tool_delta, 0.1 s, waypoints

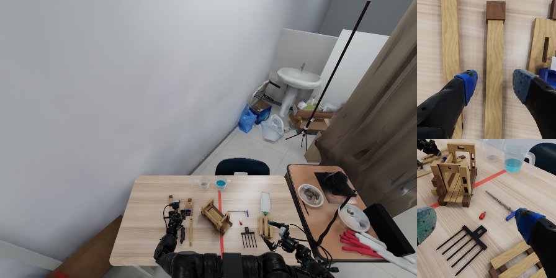R 322 1037 332, -73 22 64, 66 0 75, 79. L -200 1197 491, -7 76 65, 99 0 12, 37. Camera 1221, 0 71 71, 100 -1 0

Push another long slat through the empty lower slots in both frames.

R500500500499500500501 L498498506499501500499
